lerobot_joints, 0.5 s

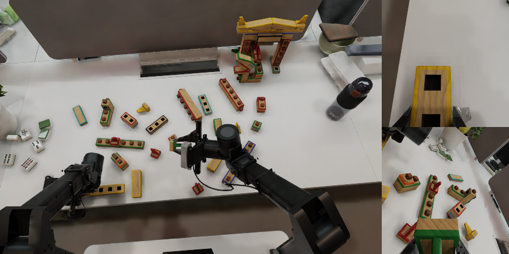R joints 27 97 54 24 -44 -54, 352 11 175, 29 93 -24, 78 -8 63, 31. L joints -4 97 48 -43 -48 -95, 255 415 31, -1 73 -68, 100 2 1, 31. Camera 39 -28 903, 46 -1 -89, -7 -100 -2
{"right_j1.pos": 27.3, "right_j2.pos": 96.6, "right_j3.pos": 53.9, "right_j4.pos": 24.0, "right_j5.pos": -43.7, "right_j6.pos": -54.0, "right_grip.pos": 35, "left_j1.pos": -3.9, "left_j2.pos": 96.9, "left_j3.pos": 48.0, "left_j4.pos": -42.9, "left_j5.pos": -48.1, "left_j6.pos": -95.1, "left_grip.pos": 36}

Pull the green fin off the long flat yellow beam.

{"right_j1.pos": 27.3, "right_j2.pos": 96.6, "right_j3.pos": 53.9, "right_j4.pos": 24.0, "right_j5.pos": -43.7, "right_j6.pos": -54.0, "right_grip.pos": 22, "left_j1.pos": -3.9, "left_j2.pos": 96.7, "left_j3.pos": 47.7, "left_j4.pos": -43.5, "left_j5.pos": -49.6, "left_j6.pos": -95.2, "left_grip.pos": 23}
